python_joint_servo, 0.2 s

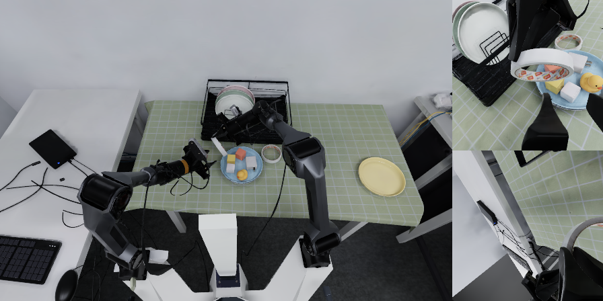R joints 18 126 -98 58 61 19, 425 8 176, 4 80 -60, -48 -51 -71, 9. L joints -25 98 -40 43 -30 -16, 343 37 153, 54 -66 -52, -83 -51 -22, 44. Camera -177 -19 978, 55 -1 -83, -6 -100 -3
right.servo_j([0.323, 2.199, -1.718, 1.015, 1.062, 0.340])
right.gripper.move(0.009)
left.servo_j([-0.437, 1.716, -0.694, 0.746, -0.528, -0.276])
left.gripper.move(0.044)

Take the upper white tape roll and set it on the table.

right.servo_j([0.334, 2.212, -1.744, 1.055, 1.064, 0.416])
right.gripper.move(0.000)
left.servo_j([-0.405, 1.723, -0.676, 0.785, -0.605, -0.250])
left.gripper.move(0.045)
